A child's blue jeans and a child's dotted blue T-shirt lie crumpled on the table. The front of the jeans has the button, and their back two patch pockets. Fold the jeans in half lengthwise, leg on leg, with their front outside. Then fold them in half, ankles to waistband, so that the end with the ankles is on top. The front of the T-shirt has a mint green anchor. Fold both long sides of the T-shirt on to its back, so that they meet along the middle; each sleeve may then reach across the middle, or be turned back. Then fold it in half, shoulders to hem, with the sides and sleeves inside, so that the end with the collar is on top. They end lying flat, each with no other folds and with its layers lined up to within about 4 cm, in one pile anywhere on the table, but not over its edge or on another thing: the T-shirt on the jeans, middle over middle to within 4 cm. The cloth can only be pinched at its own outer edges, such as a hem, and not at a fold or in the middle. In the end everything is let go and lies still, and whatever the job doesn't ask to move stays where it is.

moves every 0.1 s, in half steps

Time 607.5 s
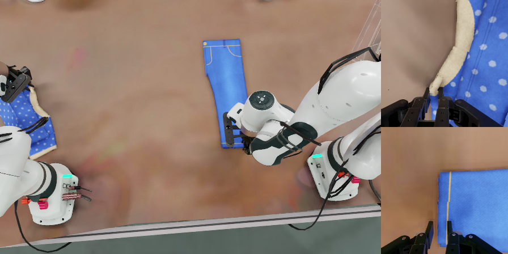C575 R555794315501599487492513599021e611632308 L336796378511599511436515425012e332641303

R504498498500500500474 L487498514507500501487
R504498498500500500483 L488498515507500501488
R504498498500500500488 L488498515507500501488
R504498498500500500488 L488498515507500501488
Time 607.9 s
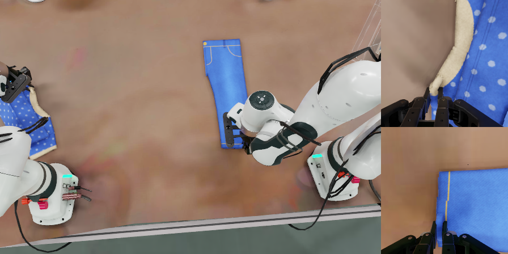C575 R555794315501599487492513599012e611632308 L336797378511599511436515425012e332641303

R504498498500500500488 L489496517507500501490
R504498498 L489496517507500501490
R504498498 L488496515507500501490
R504498498 L488496515507500501490
R504498498 L488496515507500501490
R504498498 L488496515507500501490
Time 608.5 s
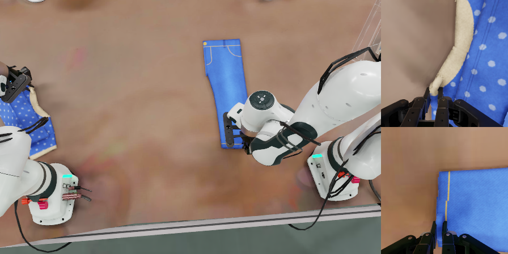C575 R555794315501599487492513599012e611632308 L336797378511599511435515425012e332641303

L488496515507500501490
L488498515507500501490
L488498515507500501490
R501488506 L484484513507498501490
R500480509 L480470510507498501490
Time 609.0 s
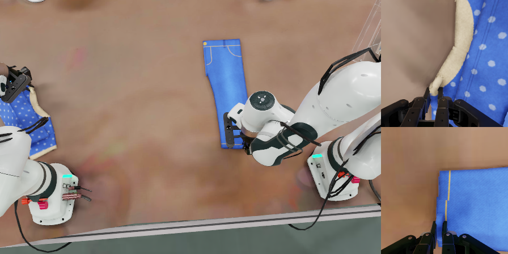C575 R555794315500599487493513599012e612632307 L336796378511599511435515425012e332641302

R500458518 L477450503507498501490
R499438525 L470432498505498502490
R499428530 L466416495505498506490
R496424531 L464406491502500513490e579446430
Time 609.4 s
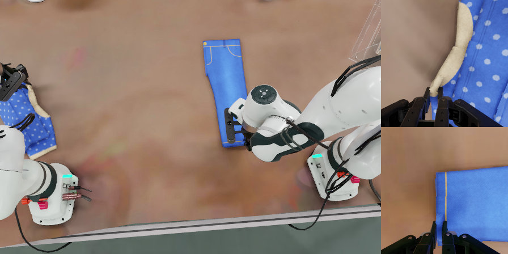C575 R555788317501599487493513599012e618630301 L336789378514598513436519425012e334638295

R494442523 L473404491498500519490e603442443
R494462514 L482408491494500523490
R496480509 L493412495491498527490
R496492505 L500416496490498530490
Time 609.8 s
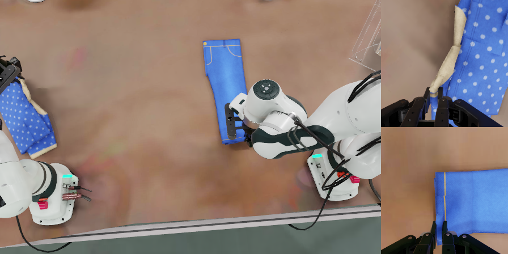C575 R555782319500599489492511599012e624629295 L337776378508599511434514426012e343632285

R497498504 L513416498490492530490
L519412502492488529490
R497498504 L528408502497484521490
R495498503 L533404503501482515490
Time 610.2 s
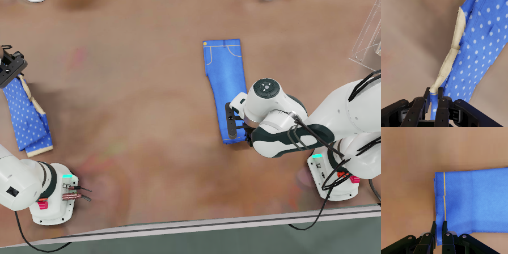C575 R556782320501599488492512599012e624629295 L342765377495600505435500424012e349630277

R493498499 L538402499505480511490
R492500497 L544402493507478510490
R494500496 L548404489509476509490
R496502497 L552406487508474507490
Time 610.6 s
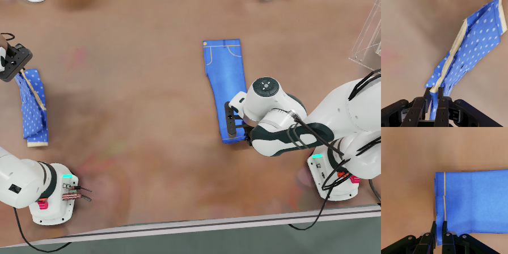C575 R555781320500599487492513599012e624629295 L350752377490599505443499418012e347632267

R498502496 L547416487508476507490
R499504498 L543426487507478505490
L525450492506484504490
L511470495504490503490
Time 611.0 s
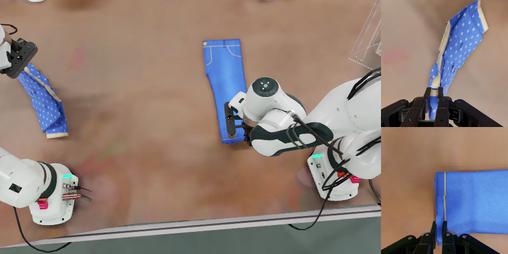C575 R555782320501599487492513599012e623629295 L357743375487599507449500414012e345634259

L501484497503492501490
L496492497501494502490
L497494499
L499494498
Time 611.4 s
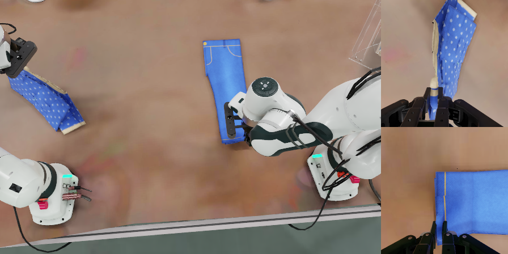C575 R555782319501599487492513599012e623629296 L356742375487599507451500413012e345634258

L500496500
hold
hold
hold
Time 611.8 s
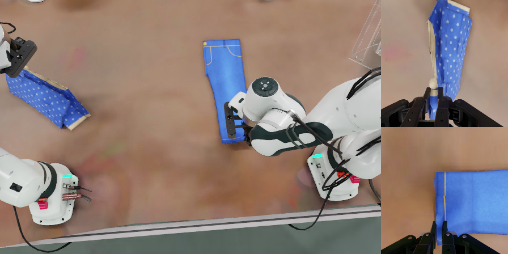C575 R555782320501599487492513599012e623629296 L356741375486599508452500412012e346634258

hold
hold
hold
hold
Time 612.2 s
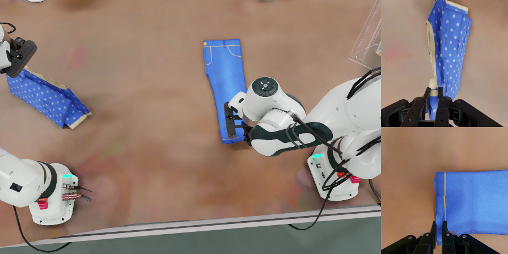C575 R555782320501599487492513599012e623629296 L356741375486599508452500412012e346634258

hold
hold
hold
hold
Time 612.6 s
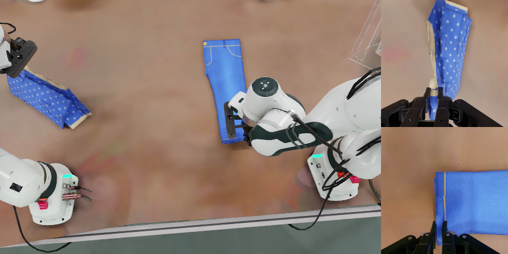C575 R554782320500599487492513599012e623629296 L356741375486599507452500412012e346634258

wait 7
R502480508 L517484498501496502490
R501462515 L533472494502492504490
R498420532 L551452490503486505490
R498384544 L563438486504482507490
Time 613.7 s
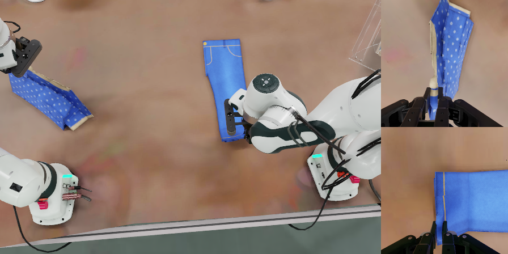C575 R554778322500599486493513599012e626629293 L361739374484598507455499411012e347634258

R497356560 L571428484504480507490
R499342572 L572424483505478509490
R502346589504498498490 L578420481505476509490
R503356599 L582418481505476509490
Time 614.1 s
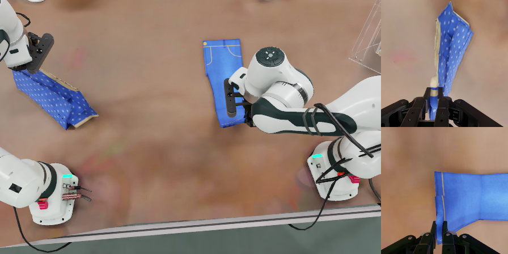C575 R552757332499599488492512599012e636629285 L373729371479598507464498407012e349634256

R504376614504498495490 L586418479505476506490
R501392625504498494490 L588418480505476506490
R498408633502498495490 L588422480505476504490
R495420640 L587422481503476505490
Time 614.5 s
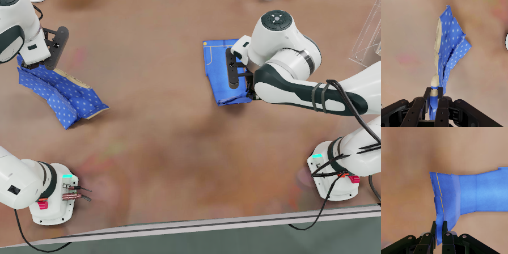C575 R552741351498600492492508599012e636629285 L387718368476597507473500404012e350633256

R490438647495498494490 L589426481502476504490
R487454655487498493490 L591428485500476504490
R484484658476498492490 L594430486499476503490
R483508661466498490490 L595430488499474503490
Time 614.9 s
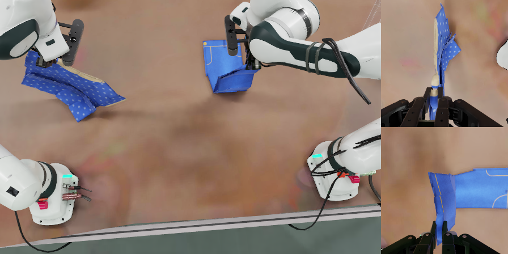C575 R551733372499599489492511599012e629629299 L401708364474597505483501401012e353632259

R481540660454498490490 L596430489497474504490e555478546
R478562659446498491490 L596430489498474505490e558478547
R476580651442498492490 L597428491498476505490
R474588648442496492490 L595426492500476504490
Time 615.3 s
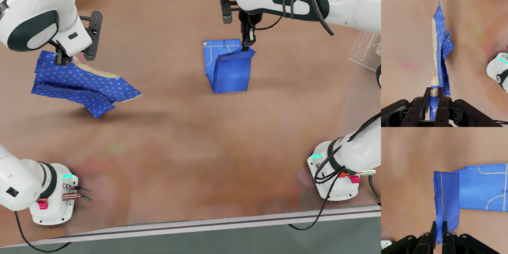C575 R550742392501594467494533594012e618636328 L416699360473596502493500400012e360629264

R476596638443496493490 L591420494499476503490
R475598632445496494490 L587416494499476503490
R478598619450496494490 L580406495499478503490
R480594611455496496490 L577400497499478503490
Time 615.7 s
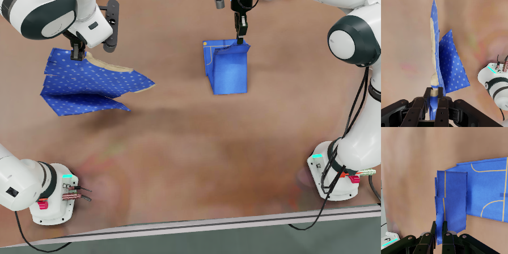C575 R549759406506581442495558581012e608658356 L429688357472596500501500400012e367628270

R480560593470498499490 L553426502499484503490
R476546602489500510490 L542418503499486503490
R477534608504504516490 L531408504499486503490
R488540596507504519490 L522388504499488503490
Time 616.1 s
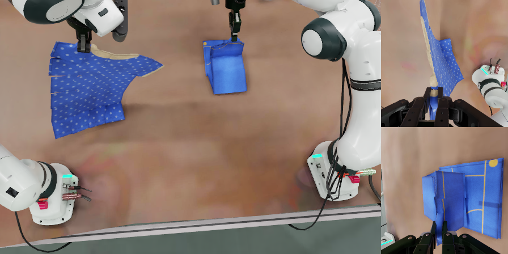C575 R545771418502577437494563577012e603681369 L435676356471596498506500400012e372627275

R495558583508504521490 L515374508500490500490
R500564570510504520490 L510384511500492500490
R498564562509506518490 L506396512500494500490
R496544545507504514490 L505432513
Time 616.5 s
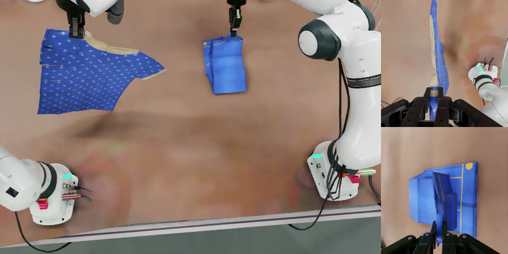C575 R546777427496580440491560580012e604688372 L436661356472596497508499400012e375627279

R494542532505504511490 L505460513
R492540520502502508526 L502482513
R495538512501502506526 L499490512
R496524506498502505526 L497492511
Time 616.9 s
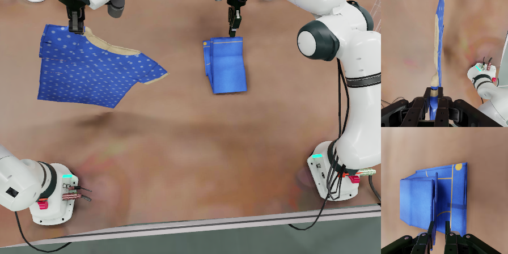C575 R545782429494581441490558581024e604691373 L437658356472596496508499400012e377627282

R496506506498502505518 L496490509
R498474514501502506509 L495490507
R500448518504502507500 L495492507
R502412517504502507500 L494496505
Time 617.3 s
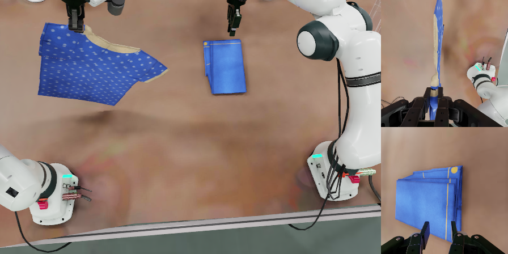C575 R544781432491582443490556582038e605691373 L437657357472596496508498400012e378627282

R503380510 L494500505
R495354469497500499500 L495502503
R487340430491498496500 L498502501
R479338394490500494500
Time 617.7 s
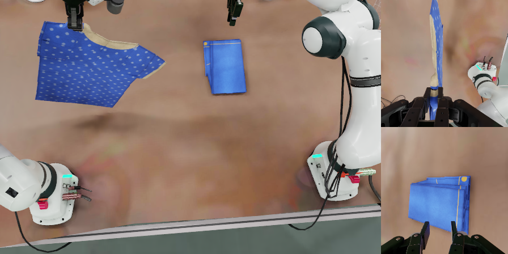C575 R542763431489582444487555583038e606683371 L437657357472596497509499400012e378627283

R477340368492502493500
R482348350497504495500
R492352338504506498500
R500362332513510504500
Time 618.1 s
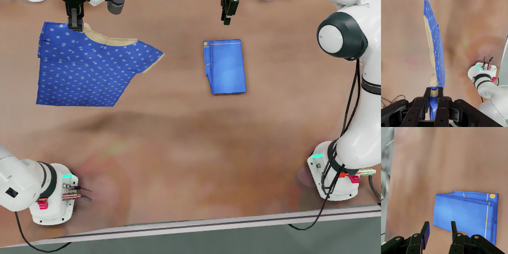C575 R533740416487582444484554583038e608663360 L437657357471596497509499400012e378627283

R508372326521514510500
R516388312529518517500
R531410296531520522500
R547446276534522527505
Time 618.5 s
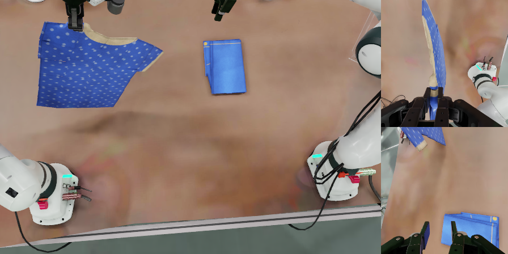C575 R523711401470587461481534592038e616640335 L437657357471596497509499400012e378627283

R561482262538522530505
R567504257541526535507e623442130
R570512255547530539500e638492115
R574512258551532543500e659544116
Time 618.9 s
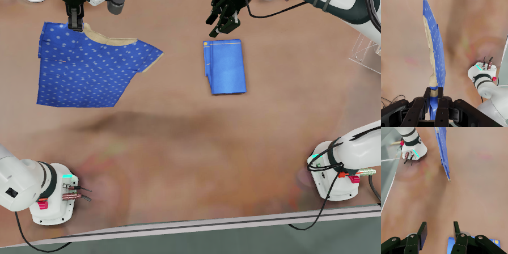C575 R517694376447583480482511598046e629630299 L437657357471596497509499400012e378627283

R580510266555534546500e680598132
R589508291556534543500e690638172
R594496324558534542500
R587474379553530538505
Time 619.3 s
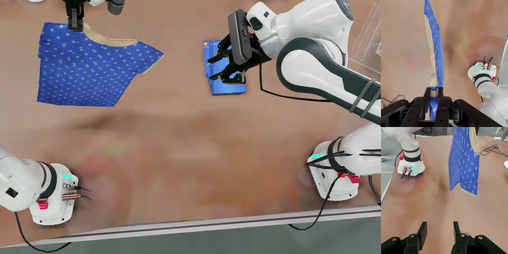C575 R518692344429571504493487599046e648639262 L437657357471596497509499400012e378627283

R568456418544524534505
R554476461527518522500
R541498493511514512500
R529514512500512504500
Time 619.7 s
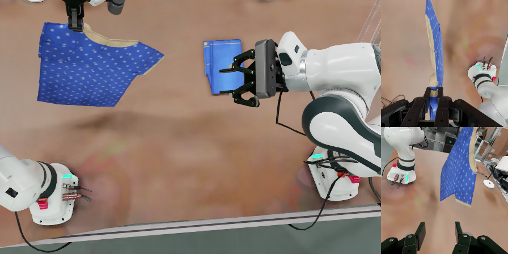C575 R524686334422560519501470595051e662654245 L437657357471596497509499400012e378627283

R520518517496510502500
R514518513496508500500
R511516512496508500500
R510512511496506502500
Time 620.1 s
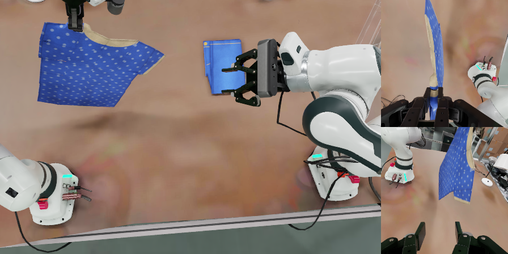C575 R525687336422560520503471596051e662655245 L437657357471596497509499400012e378627283

R508508507
R504502503
hold
R501496497
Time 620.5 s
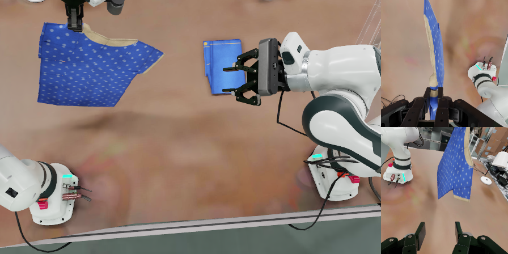C575 R525688337422559521504472596051e662655245 L436657357471596497509499400012e378627283

R501496497
hold
hold
hold
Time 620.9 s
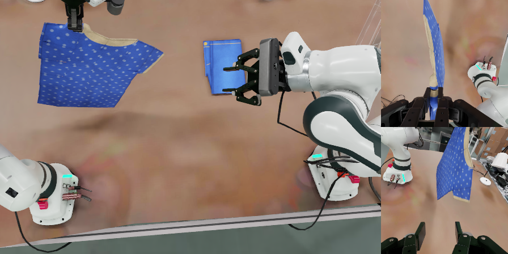C575 R526688336422559521505471596051e663656244 L436657357471596497509499400012e378627283

hold
hold
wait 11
R483502511496498497500
R469504523495494494500
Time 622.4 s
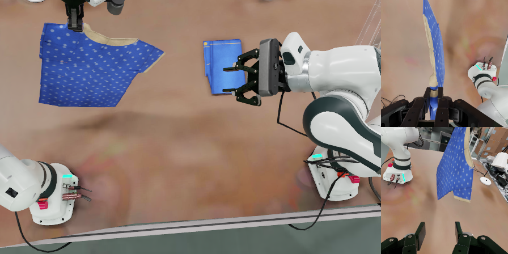C575 R525688336422559521505472596051e661654245 L436657357471596497509500400012e378627283

R434508552490488489500
R401506575486482485500
R367508604482474482500
R344512626480470479500
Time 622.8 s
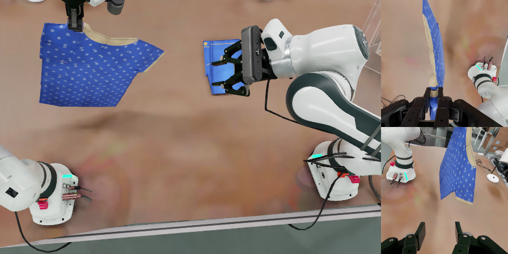C575 R516689343425565513498478597051e650644255 L436657357471596497509500400012e378627283

R331514640477466478500
R322516645475464481500
R328514637475464486500
R336510631477466489500
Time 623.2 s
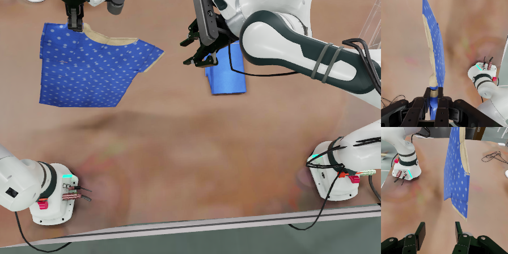C575 R496692360432574496482490598051e629630286 L436657357471596497509500400012e378627283

R364506608480472492500
R389502586484480495500
R425498556489486497500
R454494533495492498500
